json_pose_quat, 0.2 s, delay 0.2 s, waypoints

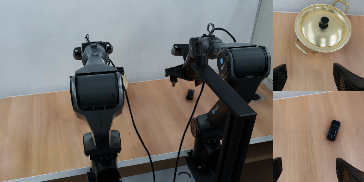R 247 -173 129, 53 -5 -85, -16 -99 -4, 78. L 248 129 162, 60 -8 -79, -1 -100 10, 68. Camera -640 216 693, 82 -20 -53, -23 -97 1
{"right": {"position": [0.247, -0.173, 0.129], "rotation": [0.002, 0.957, -0.084, 0.277], "gripper": 0.078}, "left": {"position": [0.248, 0.129, 0.162], "rotation": [0.048, 0.947, 0.010, 0.317], "gripper": 0.068}}

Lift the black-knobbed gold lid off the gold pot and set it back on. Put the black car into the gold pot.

{"right": {"position": [0.296, -0.207, 0.106], "rotation": [0.003, 0.978, -0.178, 0.112], "gripper": 0.070}, "left": {"position": [0.313, 0.111, 0.163], "rotation": [0.026, 0.981, -0.042, 0.189], "gripper": 0.057}}
